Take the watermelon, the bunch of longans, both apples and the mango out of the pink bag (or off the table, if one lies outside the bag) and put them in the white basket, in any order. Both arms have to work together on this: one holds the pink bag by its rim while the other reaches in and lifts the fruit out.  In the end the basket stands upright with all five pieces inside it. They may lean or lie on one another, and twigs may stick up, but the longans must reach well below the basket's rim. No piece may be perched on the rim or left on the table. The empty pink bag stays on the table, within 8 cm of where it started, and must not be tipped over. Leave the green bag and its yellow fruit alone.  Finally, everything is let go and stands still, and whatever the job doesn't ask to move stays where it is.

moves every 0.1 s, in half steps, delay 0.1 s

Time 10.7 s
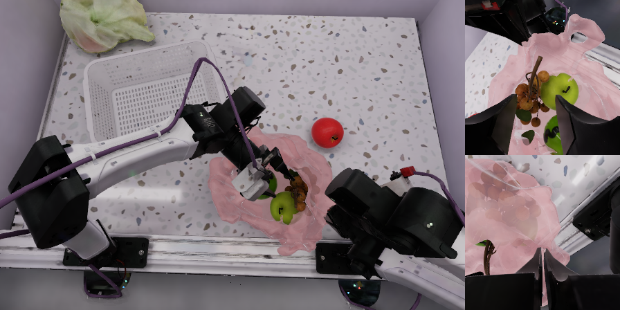C570 R549664276500596529555524420001 L526660289571535439430539441050

L539502494503506490500
L538494496503504488500
L538498498503502490500
L536504497500500494500
L535510495
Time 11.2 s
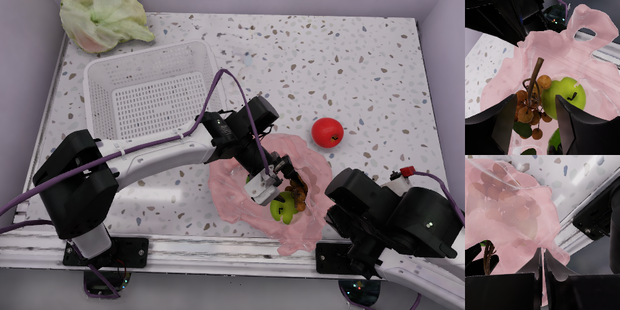C570 R549664276500596529555524420001 L531664288570534437429542443050

L535514495
L525510499
L515508500
L507502504500496500488
L503498503500498500488
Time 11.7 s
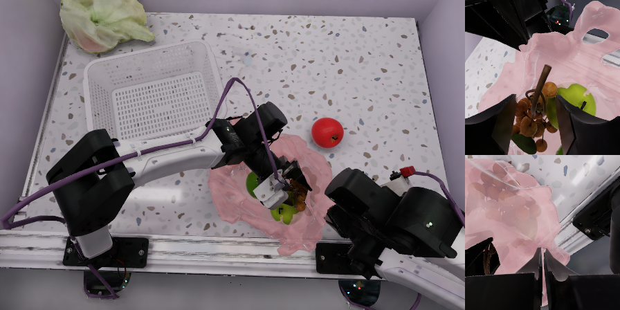C570 R549664276500596529555524420001 L535667287570533437429543444047

L501496502499498502460
L501494502499498502461
L501494502499498502471
L499494502500498500483
L499492502500498500484
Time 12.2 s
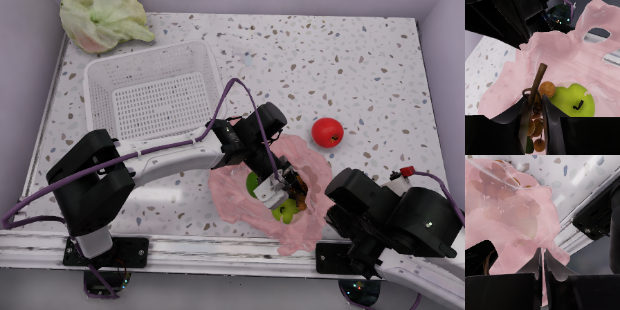C570 R549664276500596529555524420001 L535667287571533437430543443016

L499492502500498500484
L500492500
L500492500
L495466503
L490440506
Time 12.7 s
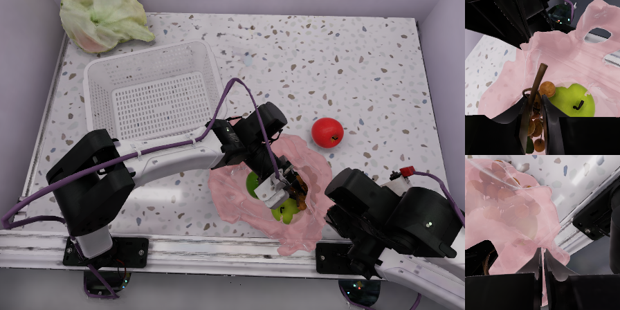C570 R549664276500596529555524420001 L535667287571533438430542443016

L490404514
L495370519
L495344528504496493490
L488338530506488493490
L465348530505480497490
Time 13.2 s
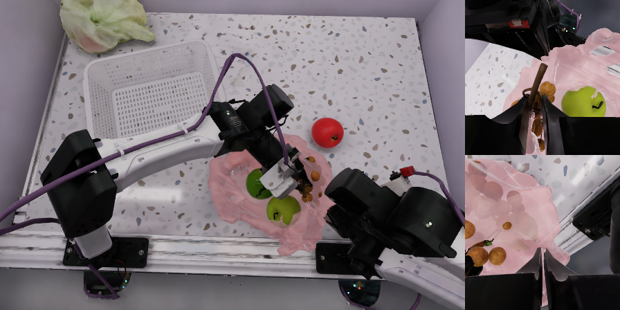C570 R549664276500596529555524420001 L536650290572534439431542441016

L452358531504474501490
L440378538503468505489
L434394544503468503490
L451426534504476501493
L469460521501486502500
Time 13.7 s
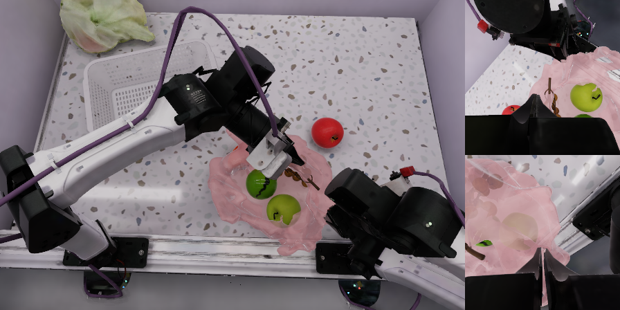C570 R549664276500596529555524420001 L528630296580536451440543433000

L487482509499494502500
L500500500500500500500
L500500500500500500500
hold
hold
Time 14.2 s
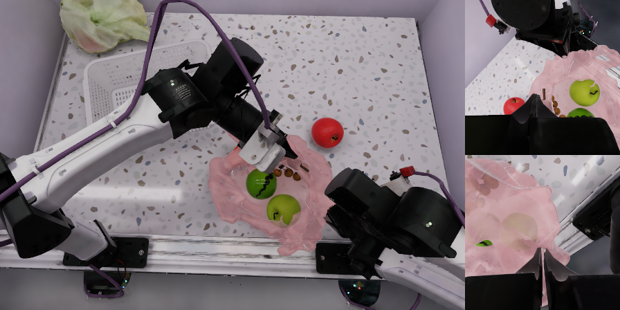C570 R549664276500596529555524420001 L526628297581537454442542430000

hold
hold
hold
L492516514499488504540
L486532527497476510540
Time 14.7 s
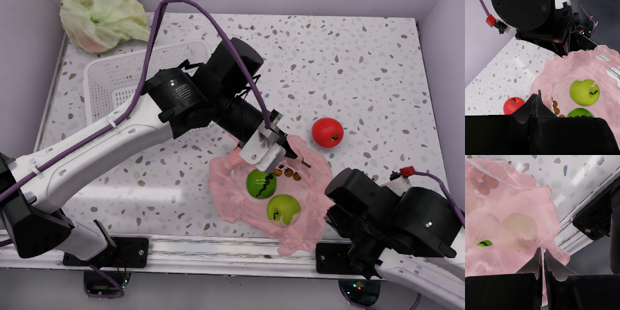C570 R549664276500596529555524420001 L526629297581537455442541430003

L480548534496464515540
L481546538497456518513
L483536539500452516509
L488534538502450515500
L492536535502448515500
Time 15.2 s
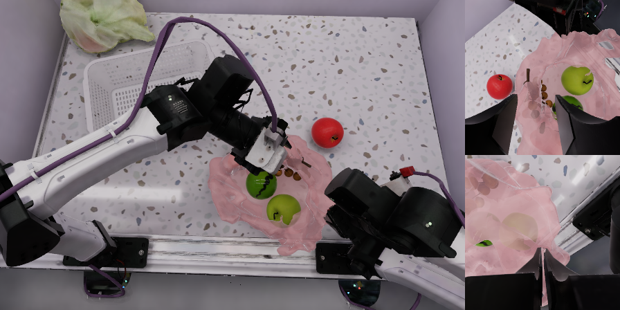C570 R549664276500596529555524420001 L521641301583547471454530416049

L493540533502448517500
L498540531500450515500
L498536531501454513500
L498528531502460509500
L505516526505468505500
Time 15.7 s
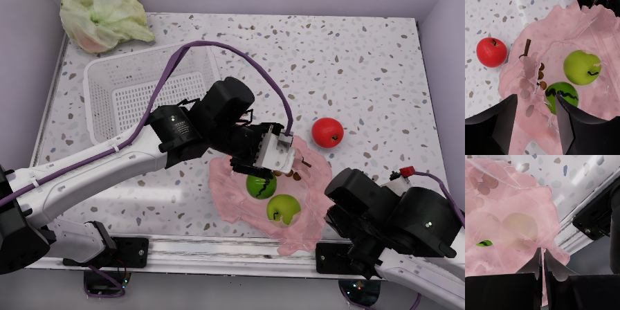C570 R549664276500596529555524420001 L519652304581559492474522406049

L513508522506476500500
L516506517505482497500
L517510515505486497500
L517512515504488499500
L517514515504490499500
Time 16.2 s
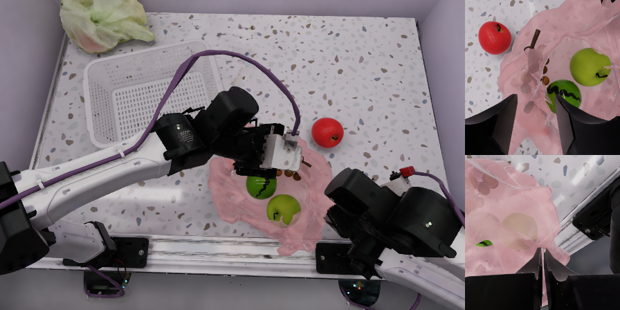C570 R549664276500596529555524420001 L520654306580560501484523404049

L517518513502492501500
L515520512502494501500
L514516510
L512510508
L511506507
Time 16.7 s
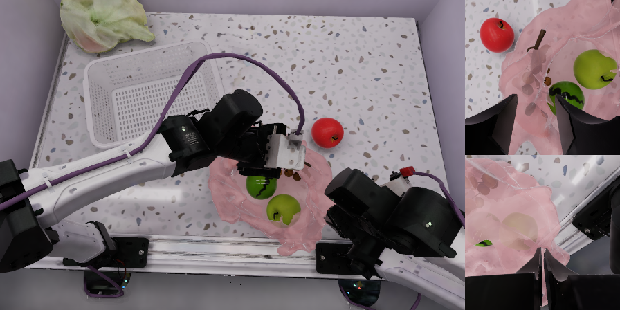C570 R549664276500596529555524420001 L521656307579561503486523404049

L511506507
L511506507
L509506506
L505506504
hold
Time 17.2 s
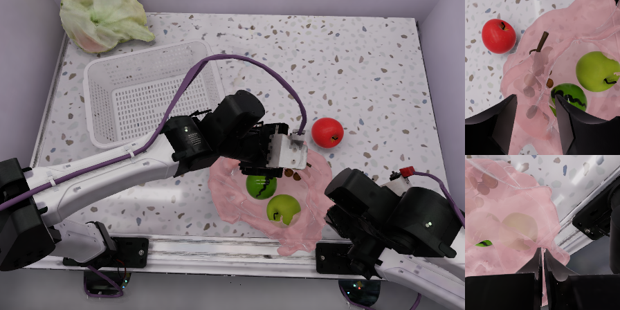C570 R549664276500596529555524420001 L522656308579561504487524404049

hold
hold
hold
hold
L515504500501510490500
L531508502502522476500
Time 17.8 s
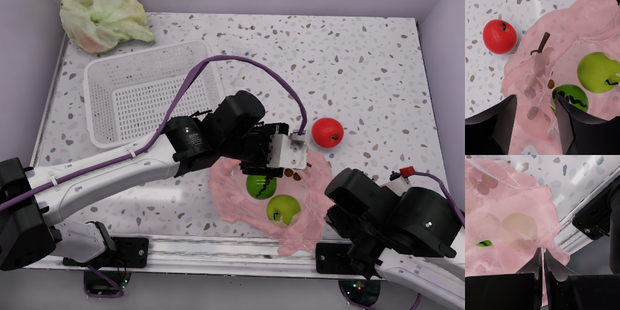C570 R549664276500596529555524420001 L522657308580560505487525404049

L544512499502528469500
L551510497503534466500
L551500502505526472500
L550490499506518477500
L548490499507512483500
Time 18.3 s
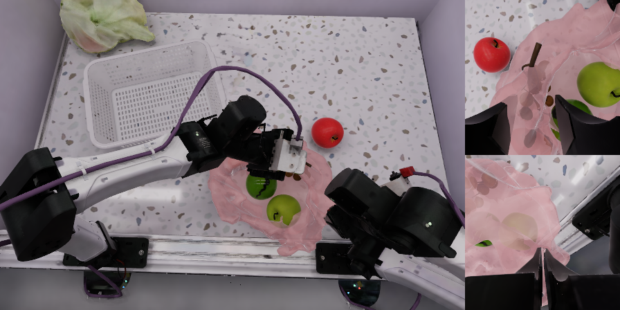C570 R549664276500596529555524420001 L529663307586551495479525405049

L545490496506510487500
L536488495505508491500
L534484497504506493500
L531476502505504491500
L534474505505504491500
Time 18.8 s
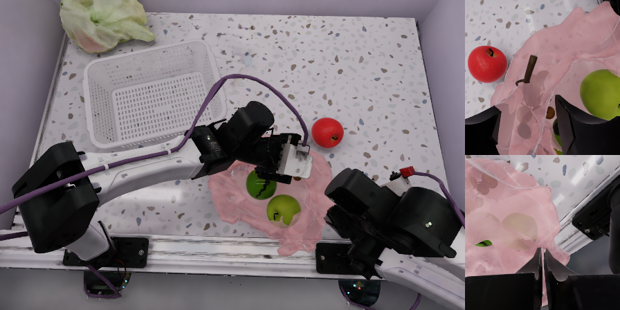C570 R549664276500596528555524420001 L534667306587549492477526406049

L533476507505502491500
L529476506505502491500
L521474506504502493500
L516472509504500493500
L514472510504500493488
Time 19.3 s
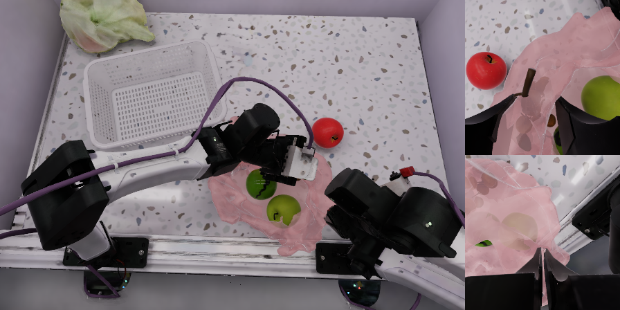C570 R549664276500596528555524420001 L536667306587549492476527407049

L514472510504500493488
L514472510504500493460
L512472509504500493461
L512472509502500492471
L510472509502500494483
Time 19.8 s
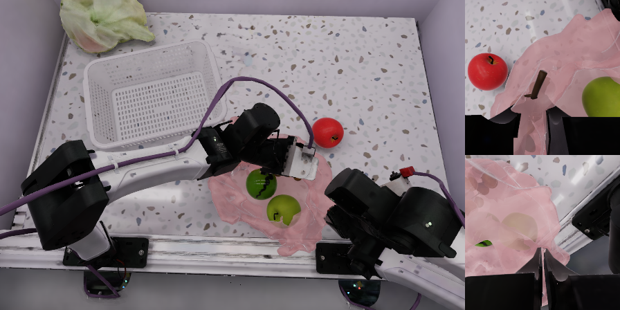C570 R549664276500596528555524420001 L536667306587548492476527407017

L509474506502500494483
L506482502501502496484
L501490498
L501492498
L501492498
L501492498
L501492498
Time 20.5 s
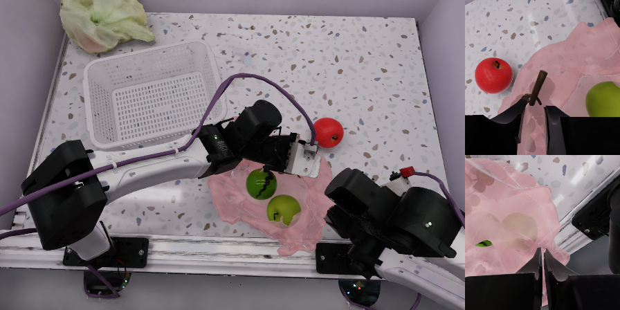C570 R549664276500596528555524420001 L538664307588546492477528407017

L499494498
L499496498
L497498497
hold
hold
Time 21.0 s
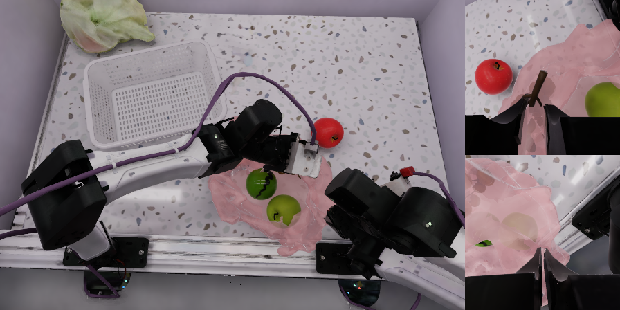C570 R549664276500596528555524420001 L538664306588546491476528407017

hold
hold
L499496502
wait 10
L486492498
L473486493
L469460494
L465444491
L470434490
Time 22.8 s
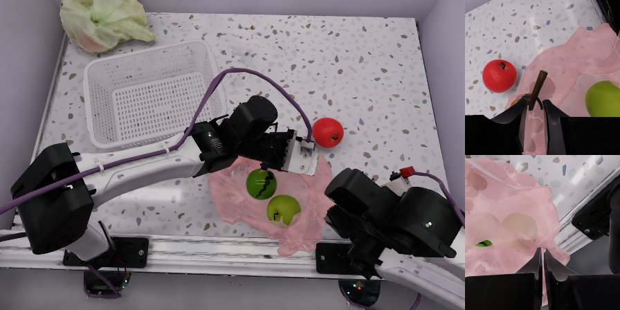C570 R549664276500596528555524420001 L535657307589544493477530407016

L475424491
L483412495498496506490
L483408495498492506490
L481412495500484508490
L480418497499476510490
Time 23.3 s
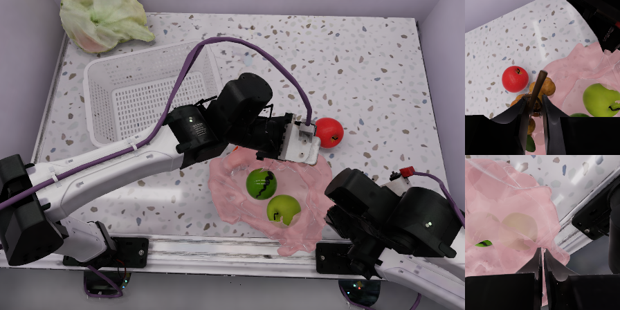C570 R549664276500596528555524420001 L533639307590543494479532408016

L482424499498468514490
L484426500498464514490
L479442507498464514490
L473458515498464514490
L474488518496470514490
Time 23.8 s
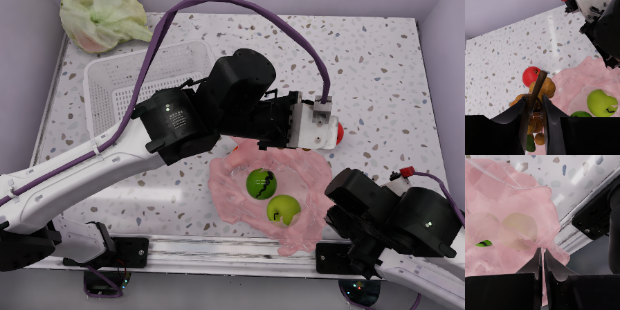C570 R549664276500596528555524420001 L531619307589544509492536407016

L482506512495478511490
L490516506495486509490
L495514503496490507490
L499510502497492503490
L502506501498494501490
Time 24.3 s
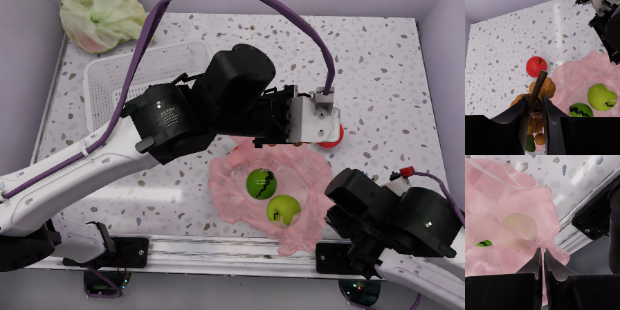C570 R549664276500596528555524420001 L528619309586549515497534406016

L504502501
L504502501
L504502499
L504502499
L504502501
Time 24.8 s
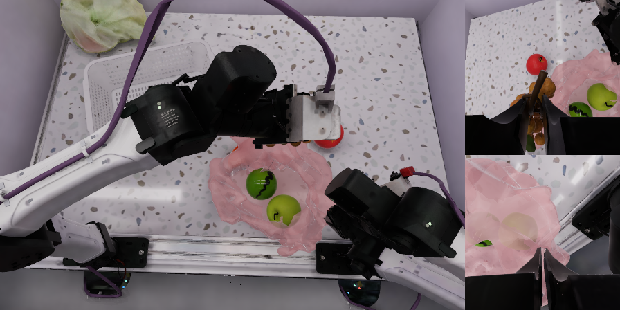C570 R549664276500596528555524420001 L527619309585549517500533406016

hold
hold
hold
hold
hold
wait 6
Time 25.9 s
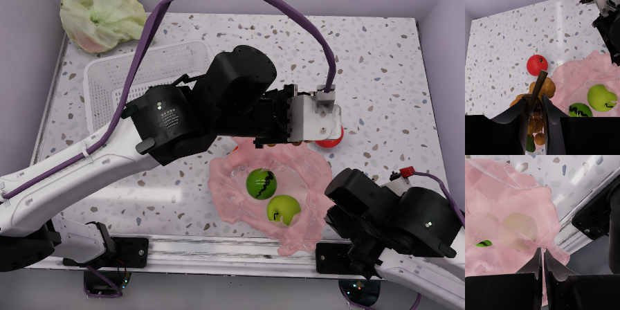C570 R549664276500596528555524420001 L528619309586549517500534406016

L501504498
L501504498
L501504498
L483496518502494501490
L467488539504488501490
L449488557503480503490
L432490573505474504490
L424496575507468504490
L418502571509466506490
L416510566509464506490
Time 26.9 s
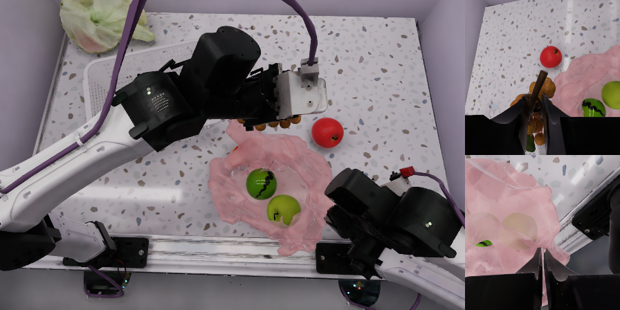C570 R549664276500596528555524420001 L520619321582549529512535407016

L419512569511462507490
L420516573511458507490
L422518574511456507490
L422518574513454506490
L420518573513452506490
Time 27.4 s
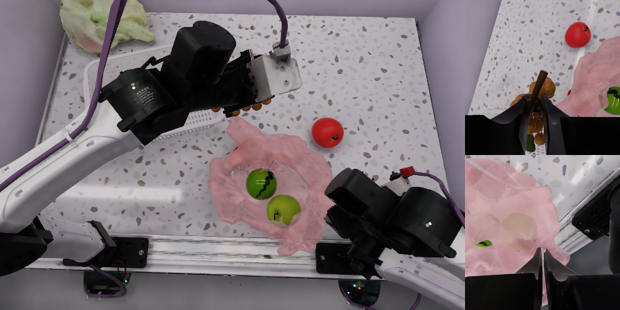C570 R549664276500596528555524420001 L509624332573552545527539412016

L419516575514450504490
L419514575514448502490
L419516575514448502490
L418518573514446502490
L418518573514446502490
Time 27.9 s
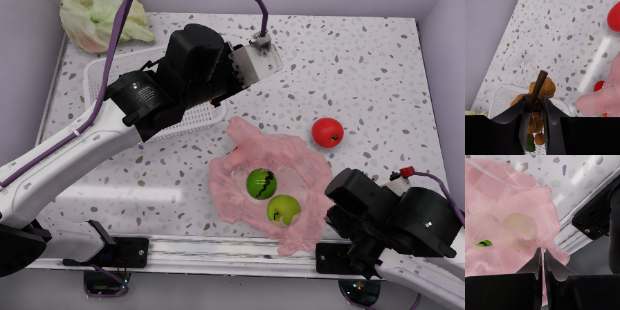C570 R549664276500596528555524420001 L497631345555552566547546424016

L420522573514446502490
L420530573512448503490
L420540573511448505490
L422552572509448506490
L423558570507450506490
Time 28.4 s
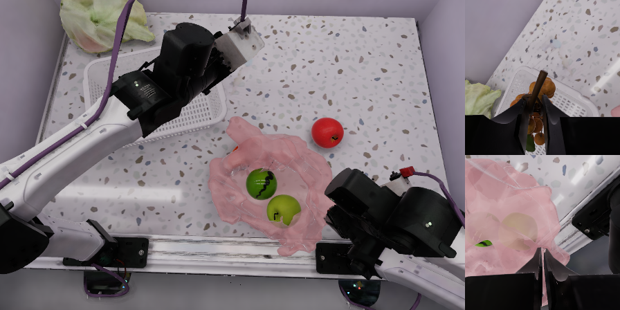C570 R549664276500596528555524420001 L486636357535547581563552442016

L423558568507452506490
L424554566509452505490
L424556564509454505490
L425560561509456505490
L432568552507460504490
